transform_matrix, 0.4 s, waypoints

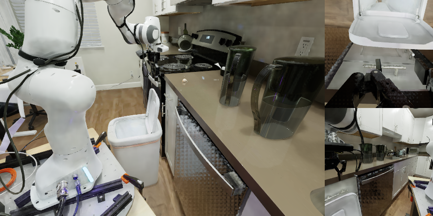R 566 307 26, 2 1 -100, 35 94 2, 54. Camera -15 -499 349, 55 69 -48, 78 -62 0
matrix: -0.935 0.354 0.024 0.566 0.354 0.935 0.011 0.307 -0.019 0.019 -1.000 0.026; gripper: 0.054

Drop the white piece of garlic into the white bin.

matrix: -0.999 0.049 -0.004 0.707 0.049 0.999 -0.001 0.180 0.004 -0.001 -1.000 0.079
